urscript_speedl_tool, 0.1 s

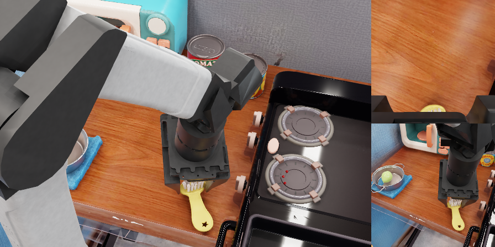R 11 634 442, -7 92 38, 99 3 11, 39. Camera 659, 0 74 67, 100 0 0

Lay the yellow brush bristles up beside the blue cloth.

speedl(in_tool([0.071, -0.107, 0.005, 0.04, 0.00, -0.02]), a=5)
rq_move(137)
